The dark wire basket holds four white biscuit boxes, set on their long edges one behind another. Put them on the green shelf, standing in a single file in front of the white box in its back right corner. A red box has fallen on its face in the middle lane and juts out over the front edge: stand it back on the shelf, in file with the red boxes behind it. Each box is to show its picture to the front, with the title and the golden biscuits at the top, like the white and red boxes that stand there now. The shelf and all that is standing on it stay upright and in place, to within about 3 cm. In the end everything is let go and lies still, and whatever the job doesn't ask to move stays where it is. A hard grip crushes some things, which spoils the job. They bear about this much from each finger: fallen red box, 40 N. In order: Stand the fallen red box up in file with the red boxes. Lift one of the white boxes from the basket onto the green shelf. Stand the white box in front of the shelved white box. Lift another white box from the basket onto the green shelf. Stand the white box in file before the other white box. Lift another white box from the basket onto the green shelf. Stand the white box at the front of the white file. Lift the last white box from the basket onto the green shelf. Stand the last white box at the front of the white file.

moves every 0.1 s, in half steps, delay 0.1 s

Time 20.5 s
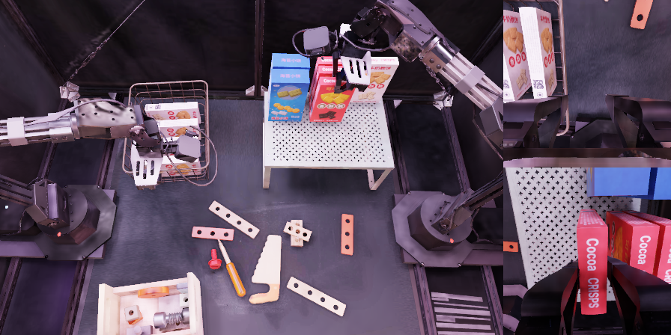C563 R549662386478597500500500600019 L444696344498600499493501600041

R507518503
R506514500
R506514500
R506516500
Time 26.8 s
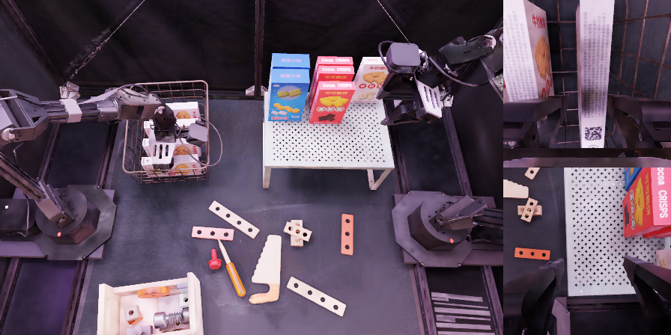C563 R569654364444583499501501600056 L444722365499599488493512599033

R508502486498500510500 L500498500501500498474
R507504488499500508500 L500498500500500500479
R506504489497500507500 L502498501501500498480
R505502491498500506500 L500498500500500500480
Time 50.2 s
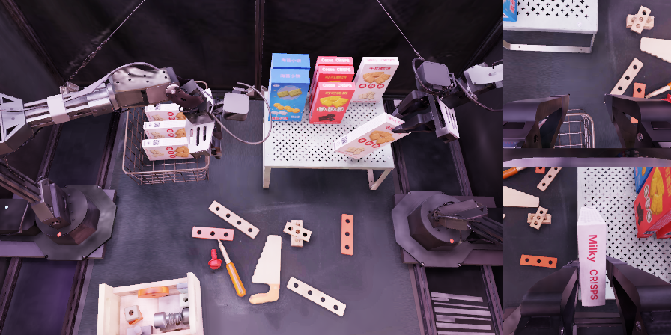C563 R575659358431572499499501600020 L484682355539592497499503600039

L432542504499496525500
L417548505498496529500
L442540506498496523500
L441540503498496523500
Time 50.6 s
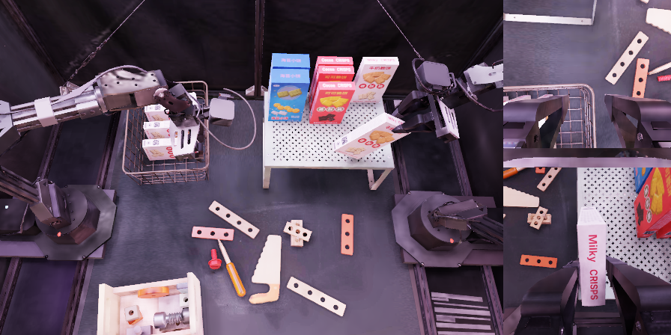C563 R575659358431572499499501600020 L472685355528596498497503600039

L430544504499496525500
L416546502498496529500
L441540503498496523500
L443538504498496523500
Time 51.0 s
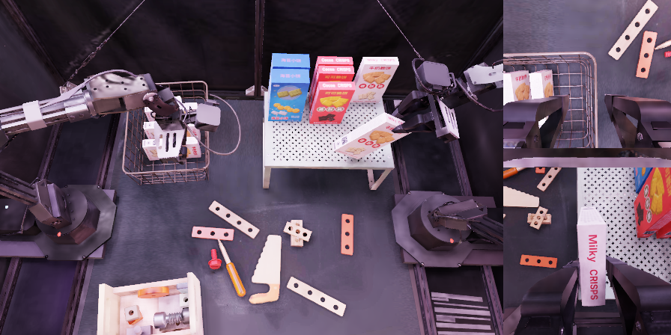C563 R575659358431572499499501600020 L462688355519598499496502600039

L442538501498496523500
L439538503497496525500
L448536502496496522500
L457534501497498520500
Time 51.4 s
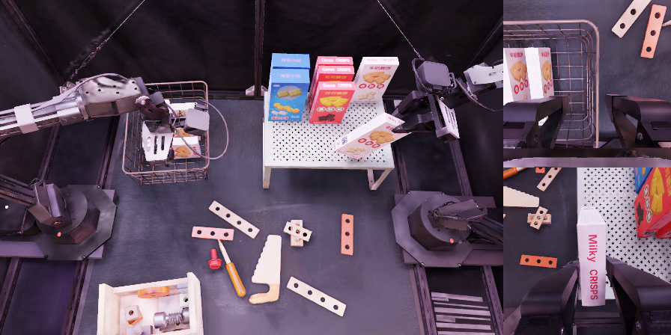C563 R575659358431572499499501600020 L453691355511599499495502600039

L463530501498498516500
L469528503498498516500
L473528503497498514500
L475528503497498514500
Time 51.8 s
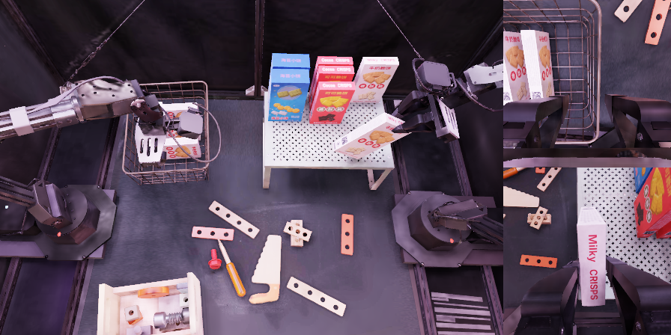C563 R575659358431572499499501600020 L447693355506600499494501600039

L475526503497498514500
L476526502497498514500
L474526501496498516500
L482524502497498514500
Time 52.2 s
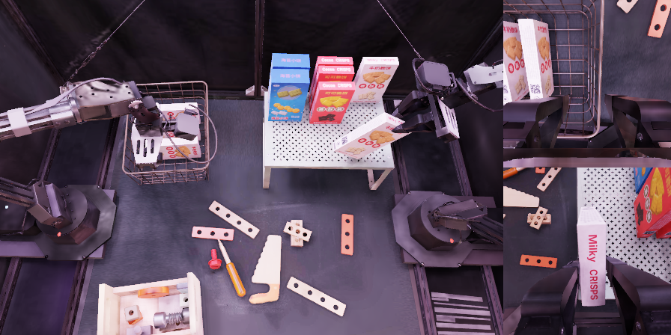C563 R575659358431572499499501600020 L444693355503600499493501600039

L487522501498498512500
L490522503496498509500
L491520501496500509500
L491522501496500509500
L493522502496500509500
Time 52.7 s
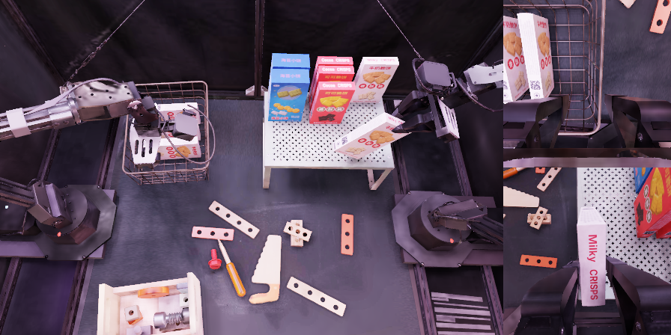C563 R575659358431572499499501600020 L443694355502600499493501600039

L496518500497500507500
L496512500
L497506501
hold
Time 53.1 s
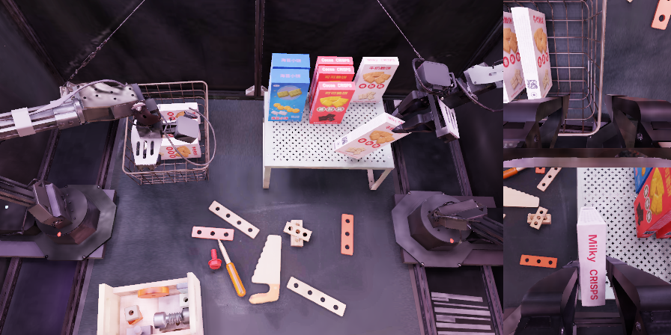C563 R575659358431572499499501600020 L443696355499600498493502600039

hold
hold
hold
R500502511499500485490
R502502522498500467490
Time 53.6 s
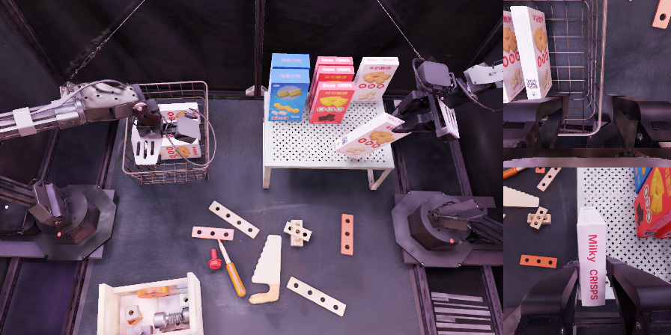C563 R575659358432573499500501600020 L443696355499600498493502600039

R501504526497498458490
R502504529498498454490
R506504530500500455490
R508500531500500455490
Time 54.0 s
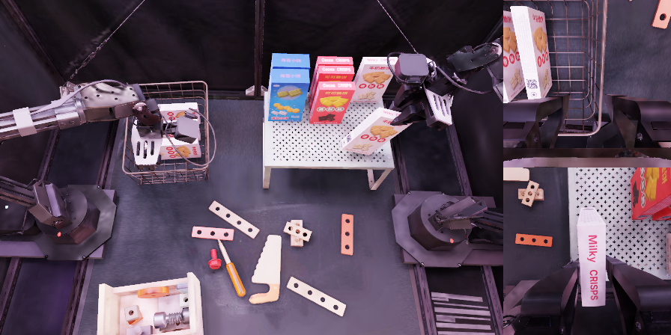C563 R576659363451587497500503600020 L443696355499600498493502600039

R508498531500500460490
R507500533502500462490
R508498524502500473490
R506498524503500482490
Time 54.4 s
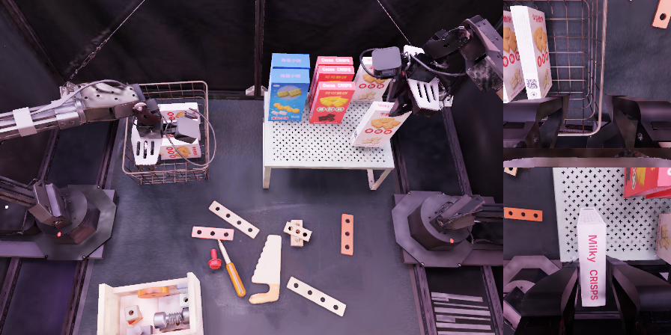C563 R576660369473596496501504600020 L443696355499600498493502600039

R506496528502502488490
R504498523501502492490
R505498526
R506496528
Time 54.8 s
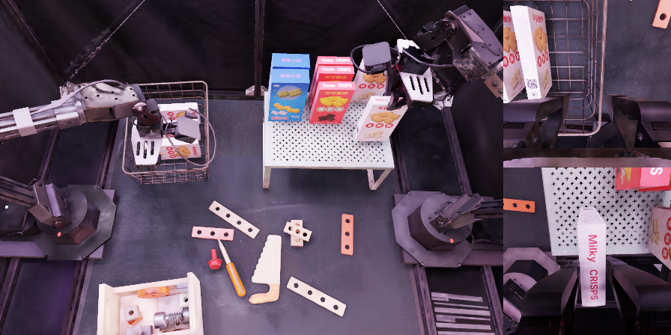C563 R576660373480598496501505600020 L443696355499600498493502600039

R508496524
R508494524
R506494528
R506496524
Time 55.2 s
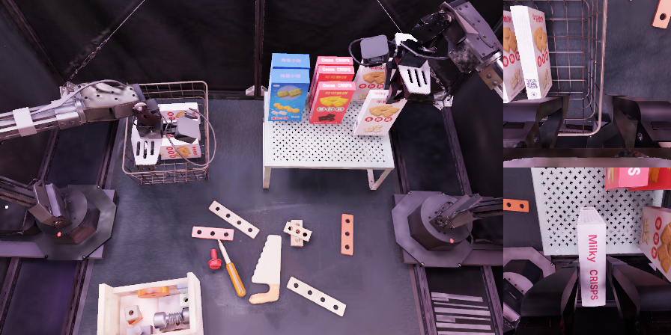C563 R576660378480598496502504600020 L443696355499600498493502600039

R505496526
R506496528
R506496524
R506494524
